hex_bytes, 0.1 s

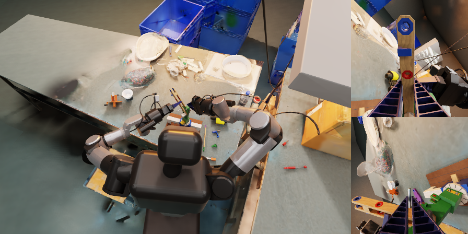R 95 1010 654, -50 64 57, 40 76 -50, 8. L 38 984 657, 78 2 63, 34 -86 -38, 20. Camera 1221, 1 87 49, 100 -1 0

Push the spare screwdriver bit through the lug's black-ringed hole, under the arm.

8037F580181280F7FEC89800800800800800800FFF
